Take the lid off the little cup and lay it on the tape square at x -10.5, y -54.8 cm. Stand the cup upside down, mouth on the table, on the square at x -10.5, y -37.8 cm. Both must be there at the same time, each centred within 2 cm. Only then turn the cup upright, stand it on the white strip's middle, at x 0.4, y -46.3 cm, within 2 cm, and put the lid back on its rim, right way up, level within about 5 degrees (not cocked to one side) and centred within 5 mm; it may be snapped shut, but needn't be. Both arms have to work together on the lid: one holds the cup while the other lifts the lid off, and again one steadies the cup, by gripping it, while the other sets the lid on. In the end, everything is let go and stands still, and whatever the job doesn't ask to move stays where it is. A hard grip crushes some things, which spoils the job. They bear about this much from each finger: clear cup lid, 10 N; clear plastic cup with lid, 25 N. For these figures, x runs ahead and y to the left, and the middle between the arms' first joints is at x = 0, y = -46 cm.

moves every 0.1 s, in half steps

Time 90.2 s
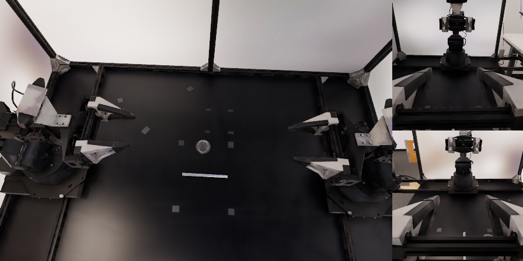C565 R552613300400498505505501600060 L471611307600496493493497400060

R483520511499504484500
R467538520498510468500
R454548529497512458500
R452544531495512456500
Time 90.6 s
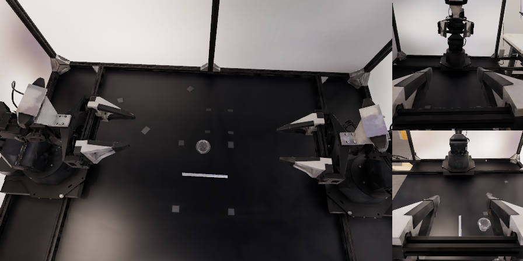C565 R547621303402518508508500600060 L471611307600497493493497400060

R450544531493512456500
R450542531493510456500
R450540531495510456500
R452540531497510456500
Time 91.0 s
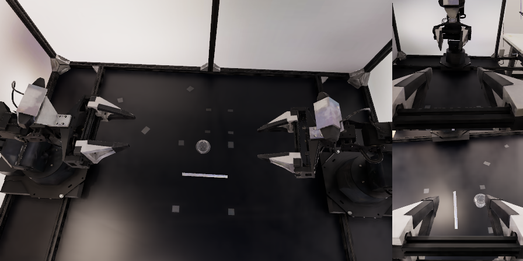C565 R539631307412546511513502599060 L471611307600497493493497400060

R450538533499508456500
R450540533497508458500
R450538533493508458500
R452538533493506458500
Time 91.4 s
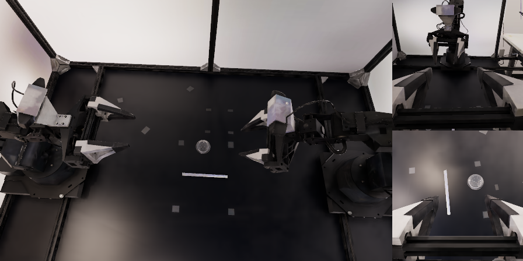C565 R531642312429569513517499598060 L471611307600497493493497400060

R452536533491506458500
R452536533491506458500
R452536531491506460500
R450534531491506460500
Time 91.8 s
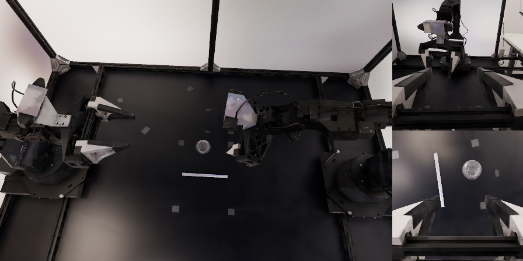C565 R524652317452587510520499598060 L471611307600497493493497400060

R450534533491506460500
R450532533491504460500
R452530531491504460500
R456522529492506464500
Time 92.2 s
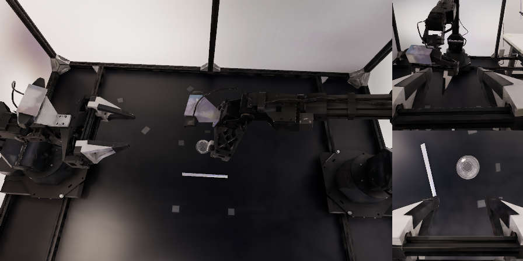C565 R516661322478597506523499597060 L471611307600497493493497400060

R467508522495504478500
R475502520495504484500
R477500518495502486500
R479498515495502488500
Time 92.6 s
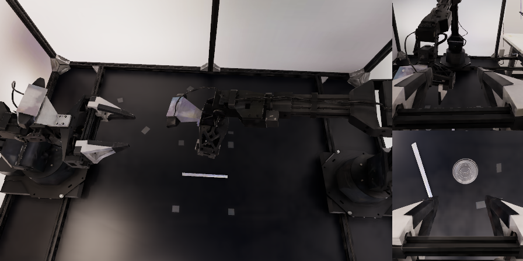C565 R513667324493600502524499597060 L471611307600497493493497400060

R481492513497502492500
R485488509500502496500
R488488507500502498500
R490488507
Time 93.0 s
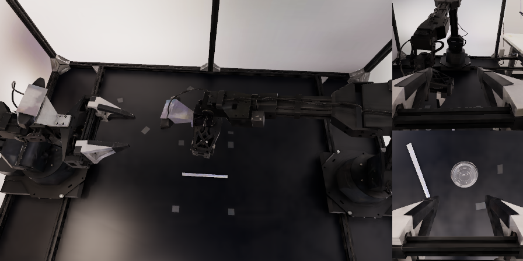C565 R511670325500600501524499597060 L471611307600497493493497400060

R491486509500502500500
R489486509500502500500
R489484509
R492478507
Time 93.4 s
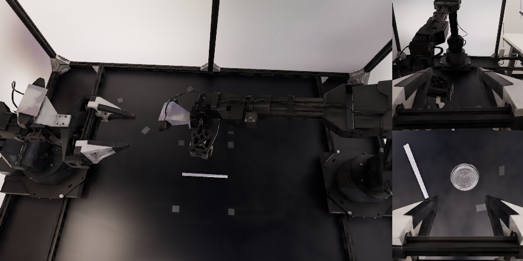C565 R511673325503600500524499597060 L471611307600497493493497400060

R492474507
R492470507
R492470507
R492470507
R493470508
R492474507
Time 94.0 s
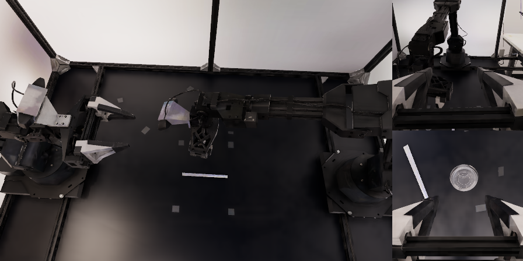C565 R511672326503600500524499597060 L471611307600497493493497400060

R494476504
R496480502
R498488500
R500494500
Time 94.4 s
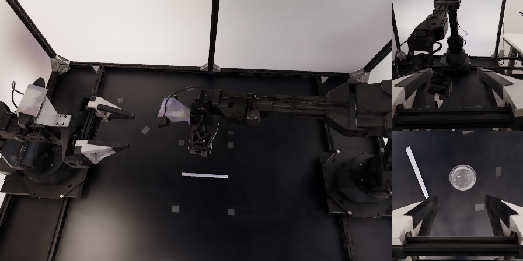C565 R510670326501600501525499597060 L471611307600497493493497400060

hold
hold
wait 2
R500522502498500498500
R500542502
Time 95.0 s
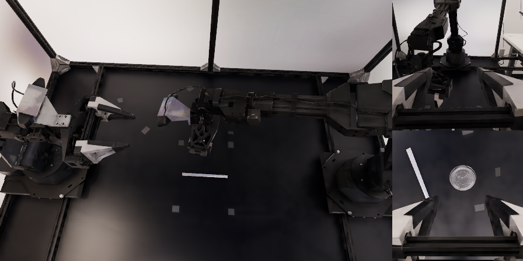C565 R509669326500600501525499597060 L471611307600497493493497400060

R502560502
R506574500498500494500
R510560497497498492500
R510554497497498492500
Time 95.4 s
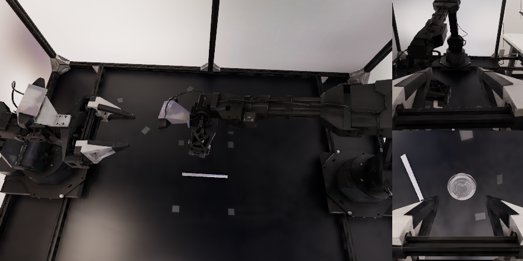C565 R509676327499600501526499597060 L471611307600497493493497400060

R510554497498498494500
R510554497498498494500
R510546497498498494500
R510542495498498494500
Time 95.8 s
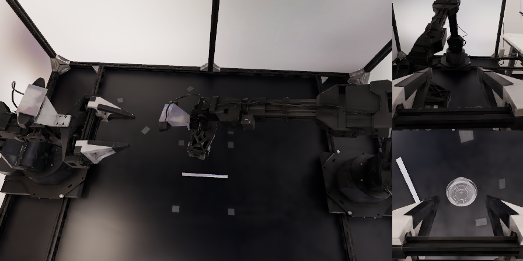C565 R509680327499600501526500597060 L471611307600497493493497400060

R510542495498498494500
R512544495498498494500
R510542497500498494500
R510542497500498494500
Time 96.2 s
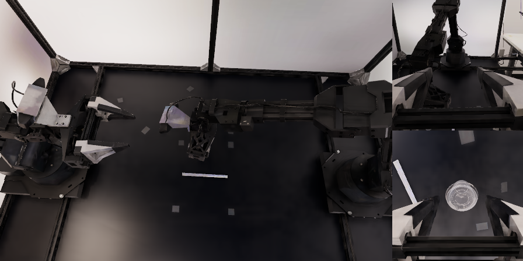C565 R509683327499600501526500597060 L471611307600497493493497400060

R512538495497498492500
R512532495497498492500
R512528495498498494500
R512524495498498494500
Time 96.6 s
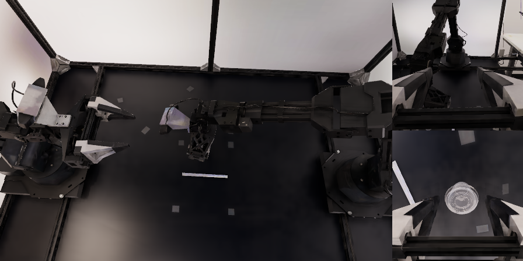C565 R509684327499600501526500597060 L471611307600497493493497400060

R512524495498498494500
R510522495500498494500
R508518497
R506510498
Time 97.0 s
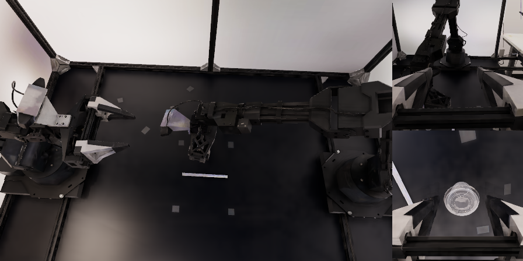C565 R510687327501600500525500597060 L471611307600497493493497400060

R504506498
R502504498
hold
hold
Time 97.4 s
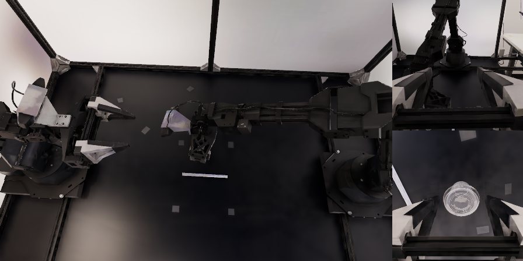C565 R510687327502600500525499597060 L471611307600497493493497400060

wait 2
R500500498500500500495
R498500498498500500495
R498500498498500500493
R500500500500500500493
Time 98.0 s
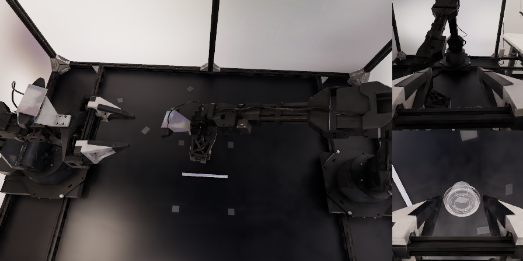C565 R510688327502600500525500597053 L471611307600497493493497400060

R498496500500502502495
hold
hold
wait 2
R500498500500500500495
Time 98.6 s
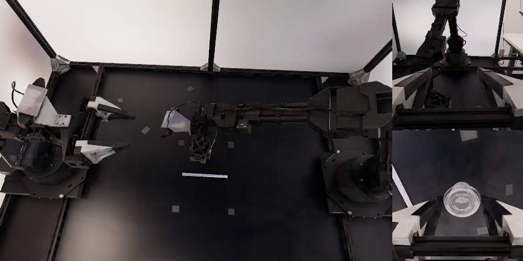C565 R510688327502600500525500597048 L471611307600497493493497400060

R500498500500500500495
R500498500500500500494
R500498500
R500498500
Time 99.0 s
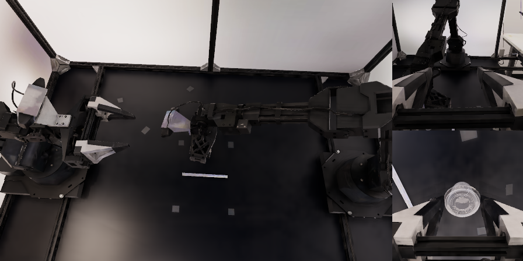C565 R510688327502600500525500597045 L471611307600497493493497400060

R500498500
R500478500503500508507
R498460498503500516500
R497454490508498528500
R497460484508496534500
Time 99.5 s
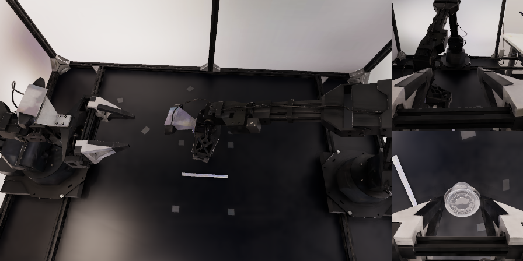C565 R511683326492600502525500597045 L471611307600497493493497400060

R498468476511494539500
R498474470511492543500
R500478470511492543500 L514526499
R500480472509492542500 L530552498502498502500
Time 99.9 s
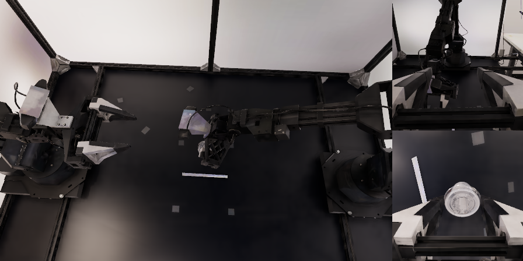C565 R511679322468594507522500598045 L473613307600497494493497400060

R501486480506494530500 L530552498
R499486480506496530500 L532556496
R501488478508494534500 L536564494
R499490480506494530500 L530554492
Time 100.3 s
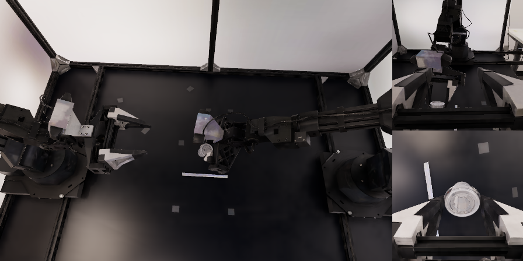C565 R511676318450586510519500598045 L479624308600498495495498400060

R499488478506494530500 L530556492
R501488478506494534500 L534562494502500500500
R501490480506494528500 L528552494
R501488478506494530500 L528552494502502500495
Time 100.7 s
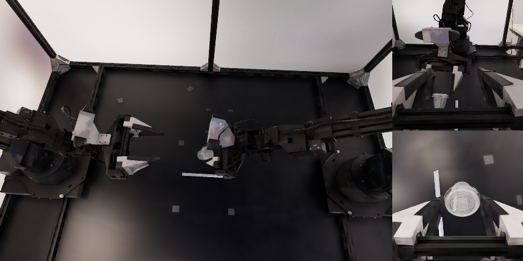C565 R511673315435575511517500599045 L484634307600499495495498400060

R502488476506494532500 L532560492502502500495
R501490478506494528500 L528548494
R501490478504498530500 L532546494
R503492478502498534500 L540548493500502496500
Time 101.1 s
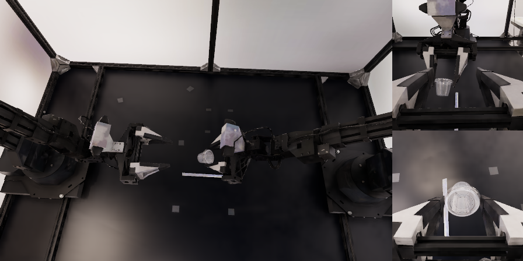C565 R511671312422562511514500599045 L489646307600501495495500400056

R503492480504496528500 L534538494
R503492478504494530500 L534540496500500496500
R504494476504494530500 L536546496
R505498478504494526500 L534540496
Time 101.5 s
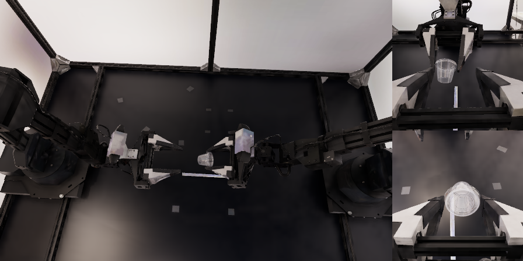C565 R511667309411545510511500599045 L495657306600502494494500400056

R507504478502494524500 L532530496502502496500
R507508480502494524500 L530526496
R505508482501496522500 L526522496
R505512484503496516500 L520512499
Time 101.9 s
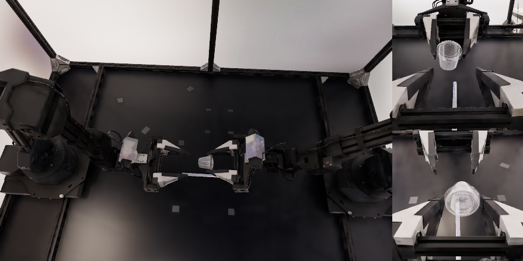C565 R512664306405530508509500600045 L499664305600503493493500400056

R505512488501496518500 L520502501
R505512492501498522500 L520498501
R505512492501498522500 L520496501
R505516492501498516500 L516492501
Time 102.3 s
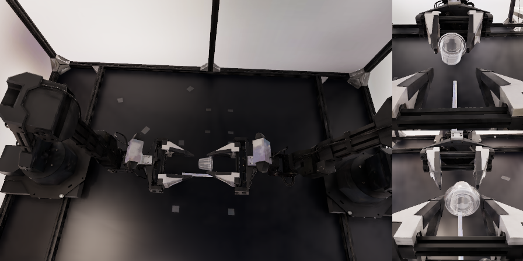C565 R512663305402517508508500600045 L502666305600503493493500400056

R506516494501498516500 L516490499
R506518494501498520500 L516490499
R506518494501498522500 L518490499
R506516496501500516500 L514488499
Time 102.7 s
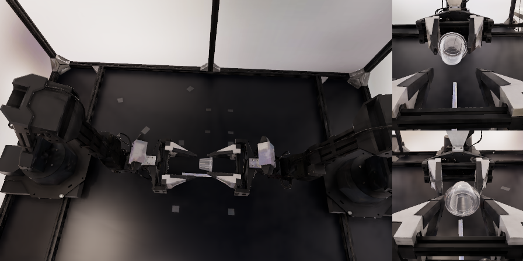C565 R512663305400503508508500600045 L504667305600502493493500400056

R506516494501498508500 L510486499
R504516496 L506484500
R502516496 L504486500
R502514498 L504484500
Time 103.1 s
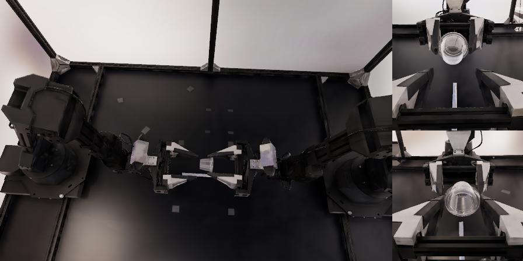C565 R512664304400500507507500600045 L505667305600503493493500400056

R502516498 L502486500
R502510498 L502486500
R500508498 L502484500
R500504500 L502486500
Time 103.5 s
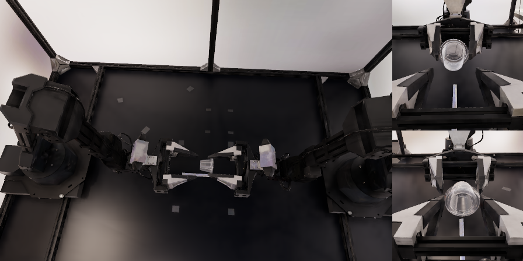C565 R512665304400501507507500600045 L505666305600502493493500400056

L502492500
hold
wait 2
L508496499500498500495
L514494501500498500495
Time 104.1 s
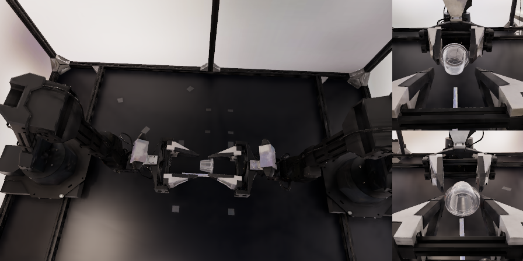C565 R512665304400501507507500600045 L506665305600501494494500400053

L516494501
L512498499
L512498499500500502494
L514498497500500502494
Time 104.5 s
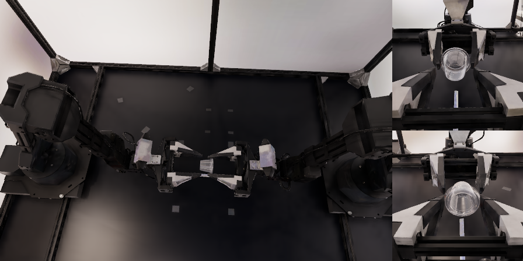C565 R512665304400501507507500600045 L508664305600501494494501400048

L516498499
L512500499
L506500500
hold
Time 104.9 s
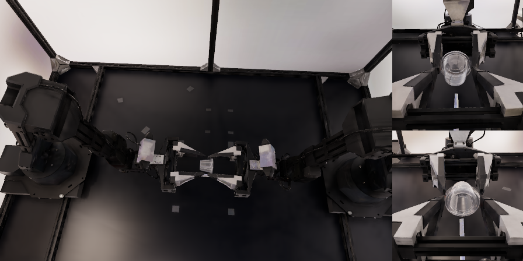C565 R512665304400501507507500600045 L510664305600501494494501400047

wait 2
L500502500500500500492
L500502500500500500492
L500502498500500500484
L500502500500500500484
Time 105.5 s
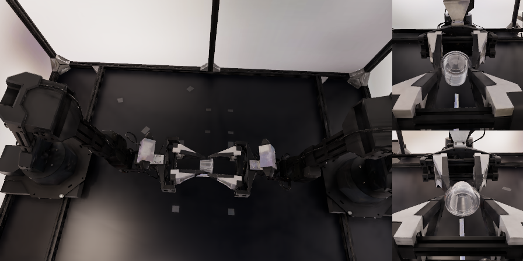C565 R512665304400501507507500600045 L510664305600501495495501400033

L500502500500500500484
L500502500500500500484
L500500500500500500492
L500502500500500500492
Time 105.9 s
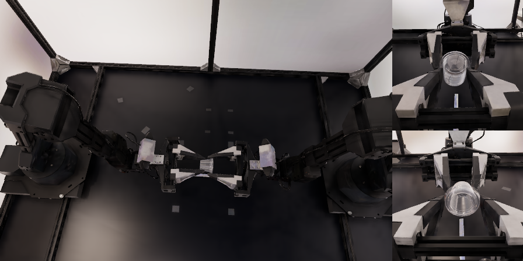C565 R512665304400501507507500600045 L510664305600501494494501400031

R502500500500510500500 L500502500500500500492
R502500500500522500500
R504500498502528500500
R504498500502530500500
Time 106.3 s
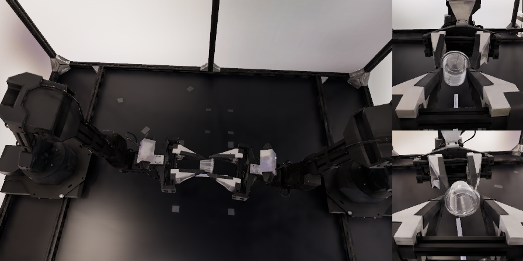C565 R513665304402501519519500598045 L510664305600501494494501400031

R508498499500520500500
R510500501500512500500
R516500501502502500500
R522498499502496500500
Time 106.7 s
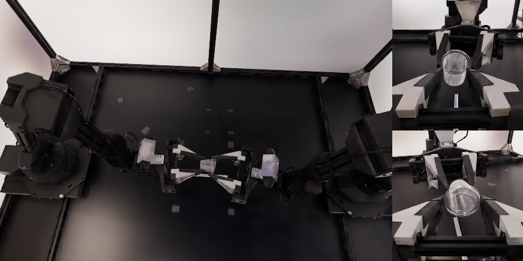C565 R514665304403501525525501597045 L510664305600501495495501400031

R534502496501482492500
R542500495499470486500
R538506496496472476500 L487506489501504514490
R534514492496478468500 L476512477502506526490
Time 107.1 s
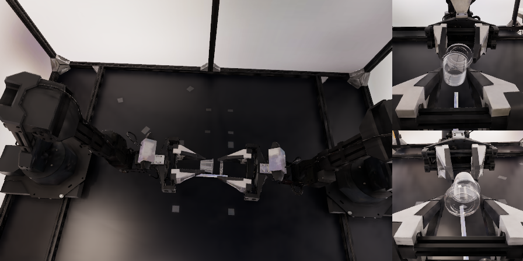C565 R520666302401511509509500600045 L510665305600505494494501400031

R523520478498484462500 L468510470502508534490
R519526477499490456500 L461512462502510536490
R516530475499492454500 L459516463504512538490
R514528471499492454500 L458518465504512538490
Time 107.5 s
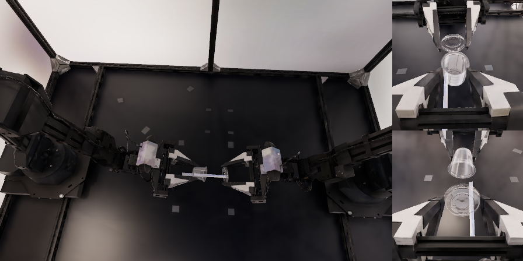C565 R523671298407537502503500600045 L505667300596526490489500401030

R510524469501492456500 L460518465504510538490
R508522469501492456500 L458518465506510538490
R508522469501490454500 L458518463506512538490
R506520472501492456500 L458518465506512538490
